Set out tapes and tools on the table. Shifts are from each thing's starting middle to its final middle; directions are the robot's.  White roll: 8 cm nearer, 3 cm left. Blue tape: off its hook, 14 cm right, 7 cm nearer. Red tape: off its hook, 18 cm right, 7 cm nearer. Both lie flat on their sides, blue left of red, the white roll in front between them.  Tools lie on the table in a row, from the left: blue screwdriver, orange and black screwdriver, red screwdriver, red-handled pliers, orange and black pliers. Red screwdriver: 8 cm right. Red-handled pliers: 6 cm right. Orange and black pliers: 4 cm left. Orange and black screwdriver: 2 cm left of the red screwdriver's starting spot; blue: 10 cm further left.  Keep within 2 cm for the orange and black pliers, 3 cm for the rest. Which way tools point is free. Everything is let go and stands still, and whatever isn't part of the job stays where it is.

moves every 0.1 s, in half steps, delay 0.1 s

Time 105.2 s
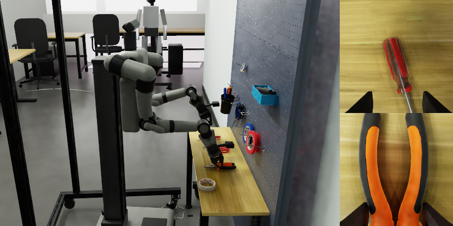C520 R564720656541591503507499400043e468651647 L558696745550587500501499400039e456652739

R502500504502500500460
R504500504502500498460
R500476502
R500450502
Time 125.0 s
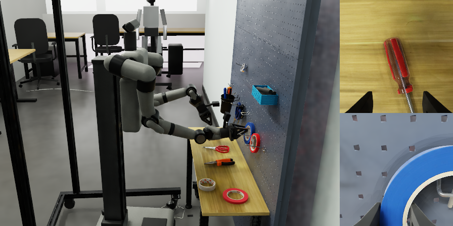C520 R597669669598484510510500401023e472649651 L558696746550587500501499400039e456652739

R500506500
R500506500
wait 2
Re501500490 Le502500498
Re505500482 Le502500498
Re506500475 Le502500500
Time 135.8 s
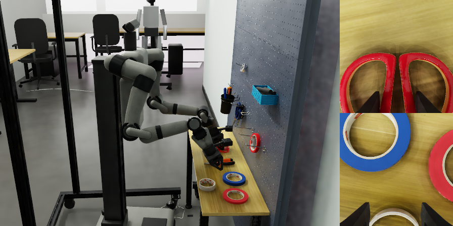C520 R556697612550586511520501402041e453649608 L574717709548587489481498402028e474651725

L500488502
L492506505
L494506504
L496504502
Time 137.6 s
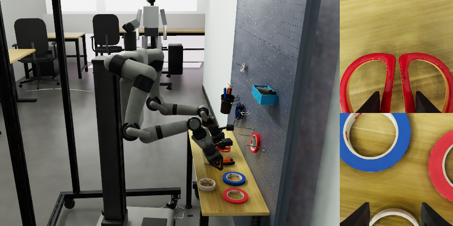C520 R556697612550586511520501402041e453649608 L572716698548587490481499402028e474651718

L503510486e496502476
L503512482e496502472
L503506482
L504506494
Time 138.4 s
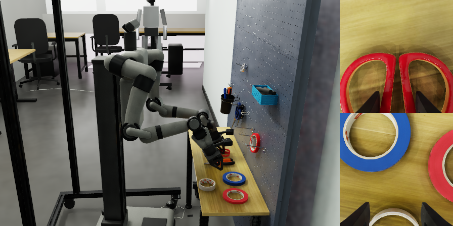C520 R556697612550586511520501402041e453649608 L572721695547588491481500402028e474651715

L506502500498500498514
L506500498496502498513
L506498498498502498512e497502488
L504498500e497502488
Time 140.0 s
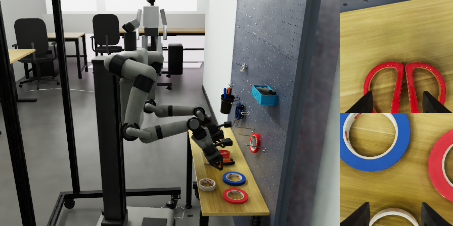C520 R556697612550586511520501402041e453649608 L569709701558581490487498401046e463654715

L457506575504482500506
L475500548504490500500
L481496545502490498500
L476490560500486496500
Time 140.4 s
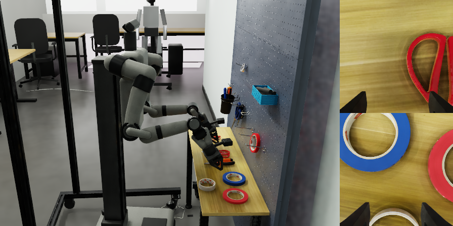C520 R556697612550586511520501402041e453649608 L564708713560580497496499400049e455656717

L467494575502482496500
L473502544502490498500e471502490
L477498540500490498500
L478492554500486496500
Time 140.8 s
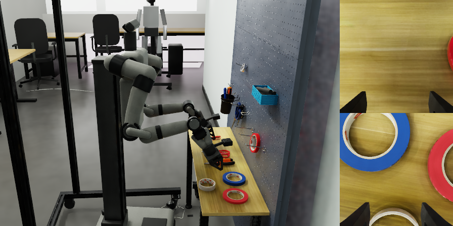C520 R556697612550586511520501402041e453649608 L559707725562578504506500400049e449656716

L477488566500484494500
L481496538498490496500
L482498529498492498500
L486496527498492498500
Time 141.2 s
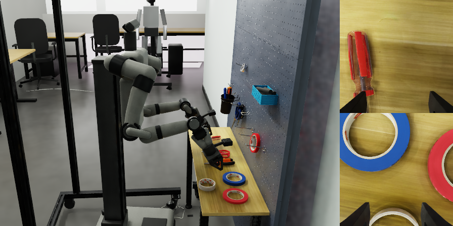C520 R556697612550586511520501402041e453649608 L556706733564577508513500401049e446656715

L489494535500492498500
L490496523500494498500
L493496517498496498500
L493498513498496498500
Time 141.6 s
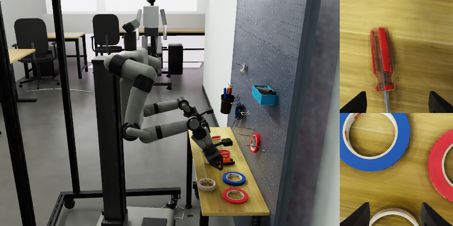C520 R556697612550586511520501402041e453649608 L554705740564576512518500402049e444656715

L495498512
L495498510500496498500
L495498512
L495498510500496498500
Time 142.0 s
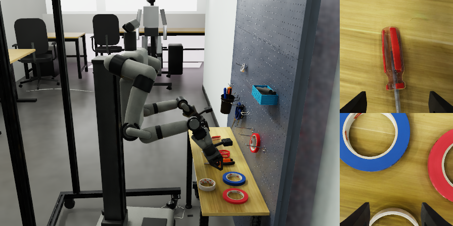C520 R556697612550586511520501402041e453649608 L553705742565575513520500402049e443656714

L497500508
hold
hold
hold
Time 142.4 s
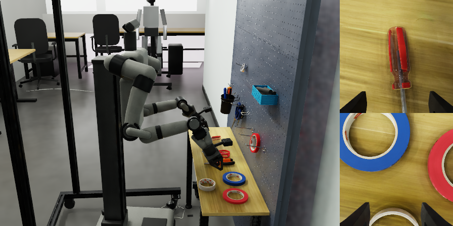C520 R556697612550586511520501402041e453649608 L552704743565575514521500402049e443656714

hold
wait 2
L516518503
L533536508
L543546509
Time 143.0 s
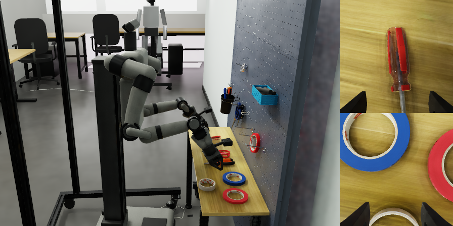C520 R556697612550586511520501402041e453649608 L556710744565575513521499402049e447656715

L549538508
L549540508
L543536509
L537530507
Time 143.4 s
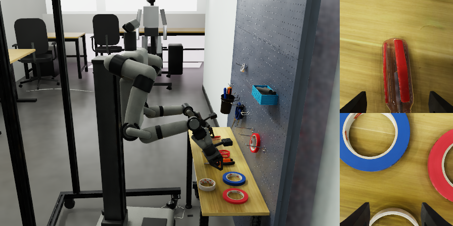C520 R556697612550586511520501402041e453649608 L563718745565575514521499402049e455656715

L532522504
L522514502
L510502503500502500460
L504498502500502500460
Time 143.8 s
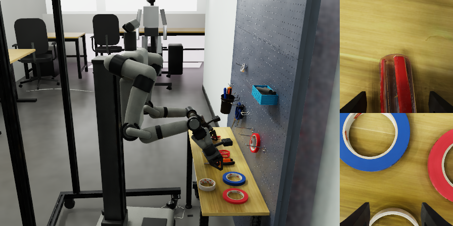C520 R556697612550586511520501402041e453649608 L567721746565575513521499402036e460656716

L502498502500500500465
L502498500500500500475
L502500500500500500475
L502500500500500502475
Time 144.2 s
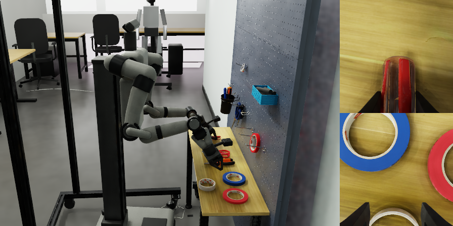C520 R556697612550586511520501402041e453649608 L567721746565575513521499402026e460656716

L502474500
L502448500
L504458502
L502488496
L496508494
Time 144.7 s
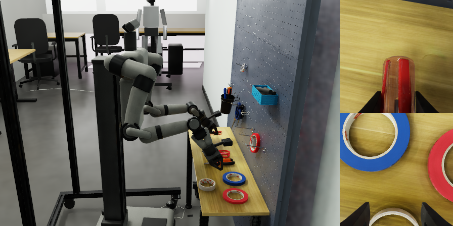C520 R556697612550586511520501402041e453649608 L568713747566574514522499402026e459656716

L496506494
L496506494
L498504494
L498502498
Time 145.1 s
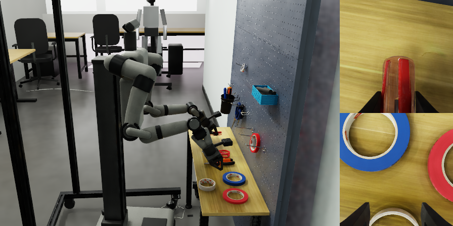C520 R556697612550586511520501402041e453649608 L568714746566574513522499402026e459656716

hold
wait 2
L498500478500506500490
L497500456500512500490
L496500446500514500490
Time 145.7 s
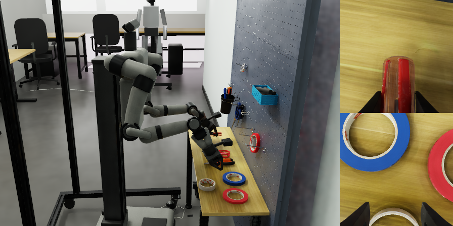C520 R556697612550586511520501402041e453649608 L568715741566575510518498402026e458656716

L495498456502512500490
L497496456502514498490
L497496452500514500490
L497500456500512500490
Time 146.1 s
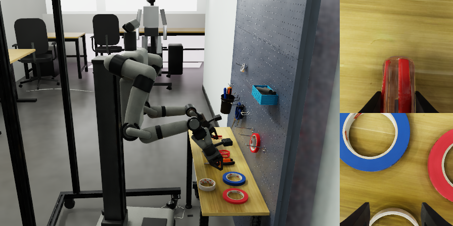C520 R556697612550586511520501402041e453649608 L567715731566575504508498400025e455656716

L499502460500510498490
L498504472502508498490
L499508482502506500490
L499512490
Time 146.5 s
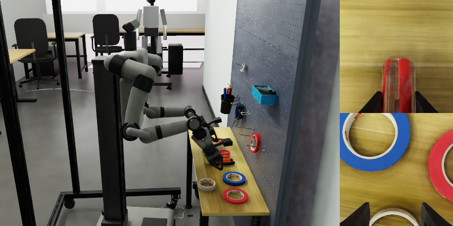C520 R556697612550586511520501402041e453649608 L566716724566575500503498400025e454656716

L501512490502504500490
L502506494
L502506498
L504510502
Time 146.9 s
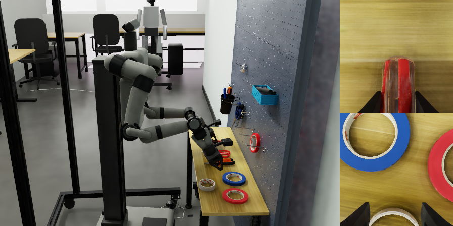C520 R556697612550586511520501402041e453649608 L565718722566575499501498400025e454656716

L502514502
L506510502
L506502504500500496521
L506498504500500498521
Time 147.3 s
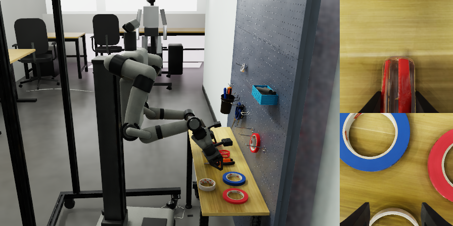C520 R556697612550586511520501402041e453649608 L565721722566575499500499400026e454656716

L504498504500500498519
L504498506
L502500506
L502500504
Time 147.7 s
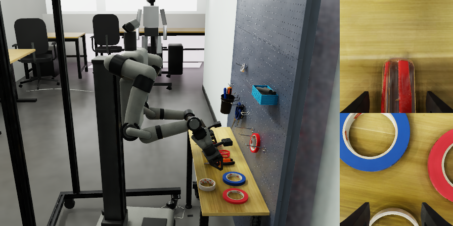C520 R556697612550586511520501402041e453649608 L565721722566575499501499400045e454656716

hold
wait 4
L489456509499500488500
L477410516496502474500
L479406536492502467500
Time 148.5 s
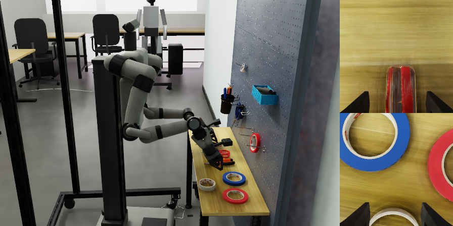C520 R556697612550586511520501402041e453649608 L566710723574567498500497400045e449656716

L480432550490502467500
L486436557488504467500
L492426551485506465500
L494424553487504463500
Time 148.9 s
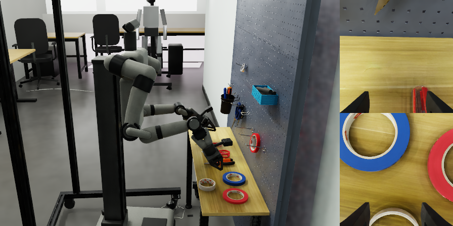C520 R556697612550586511520501402041e453649608 L564693737590542490495487401045e438656719

L496424550487504463500
L492428551485504465500
L494426553485504463500
L496426550485504463500
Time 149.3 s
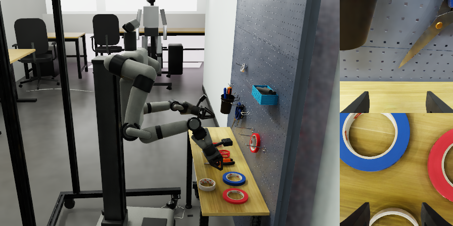C520 R556697612550586511520501402041e453649608 L563677748597515484487481403045e436655719

L496430552483502465500
L500422554485502463500
L502420552485504461500
L500422552485504463500
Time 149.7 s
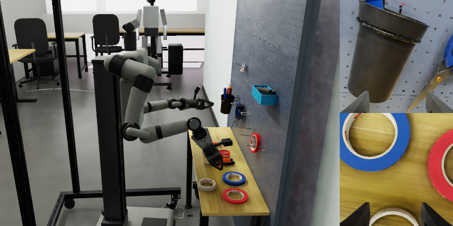C520 R556697612550586511520501402041e453649608 L563663758598491481479475405045e439655720

L500422554485504463500
L502452532490502477500
L503484508497500492500
L502500494
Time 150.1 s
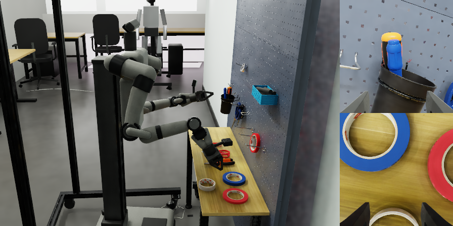C520 R556697612550586511520501402041e453649608 L563653765594473481474474407045e444656721

L500504496
L500504496
L500504496
L500504496
hold
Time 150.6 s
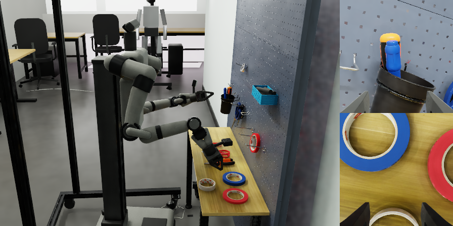C520 R556697612550586511520501402041e453649608 L563653765594473481474473407045e444656721

hold
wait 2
L528494496496490504500
L557486490490482507500
L571472487488480505500
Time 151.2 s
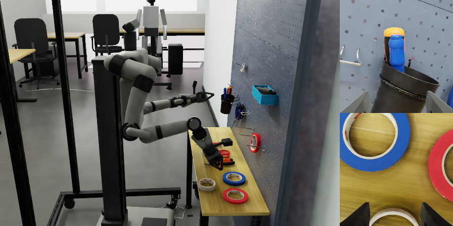C520 R556697612550586511520501402041e453649608 L569654763597477490482469407045e448656719

L574464495496488500500
L572472499
L564480501
L536486499498500500460
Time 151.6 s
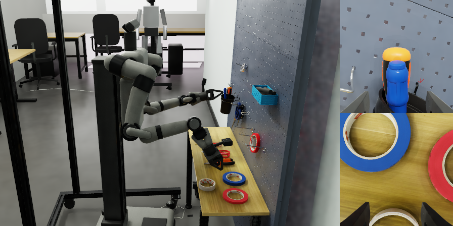C520 R556697612550586511520501402041e453649608 L581649762597476493485468407045e456656718

L512494505498500500460
L502504504500498502470
L500506504500498502482
L500504506498498502482
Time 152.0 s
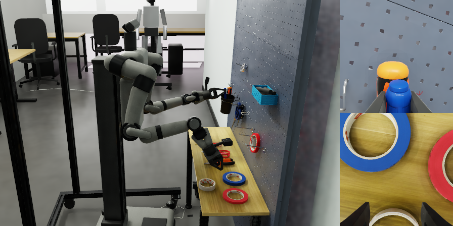C520 R556697612550586511520501402041e453649608 L583647762596475493484468407019e459655719

L500506504498498502482
L500470504
L500436504
L500408502
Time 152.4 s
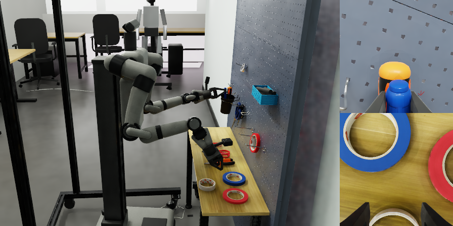C520 R556697612550586511520501402041e453649608 L583642762597478494486466407019e459655720

L500400502
L500400500
L500402500
L500400500
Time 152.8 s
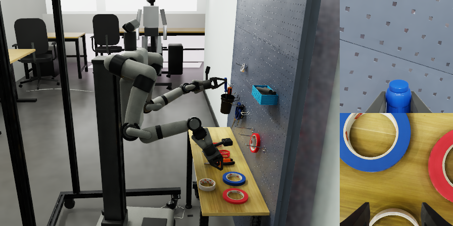C520 R556697612550586511520501402041e453649608 L583627763597478494487466407019e461655721

L500400498
L500432498e516494521
L500468498e503498516
L498494498
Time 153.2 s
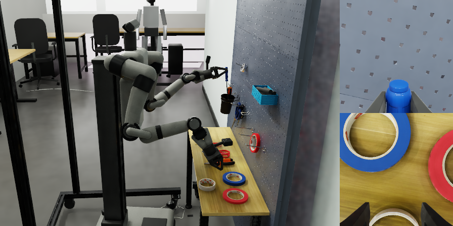C520 R556697612550586511520501402041e453649608 L583614763597477494486466407019e464654723

L498496498
L498494498
L500492500
L500494500
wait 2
L482504499503504516490
L464510499506506532490
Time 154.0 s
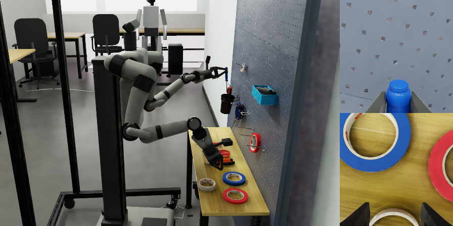C520 R556697612550586511520501402041e453649608 L582615762598480492486466407019e463654725

L452526505509504537490
L454550503507506538490
L463568509504504530490
L471570508504504522490
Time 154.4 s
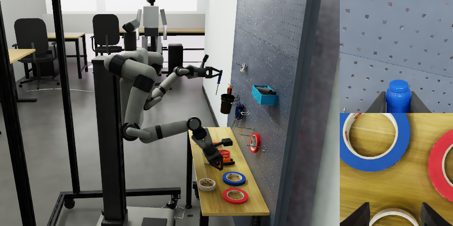C520 R556697612550586511520501402041e453649608 L573623764599505490492468406019e457653730

L474574506501506518490e452498524
L480550507501504512490e462496523
L483554509503502514490
L483560509503502518490
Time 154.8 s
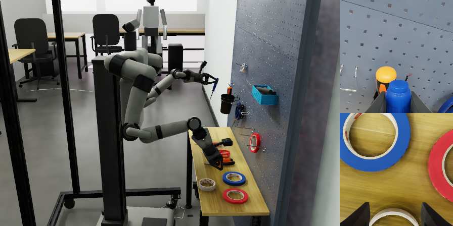C520 R556697612550586511520501402041e453649608 L569634765598515487492468406019e450653734

L479574512503502520490
L483556509503502514490
L486556505501504518490
L488564503502506522490
